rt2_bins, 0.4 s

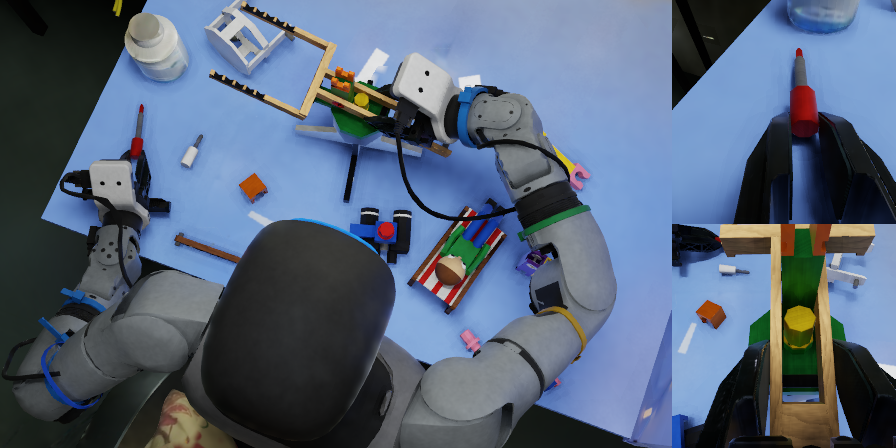R 315 42 155, 0 86 -52, 100 -1 0, 33. L 180 335 19, 87 33 -37, 36 -93 0, 15. Camera -14 -32 1008, 20 8 -98, 36 -93 0

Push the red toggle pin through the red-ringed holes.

0 128 128 128 128 128 128 255 128 128 128 128 128 128 255
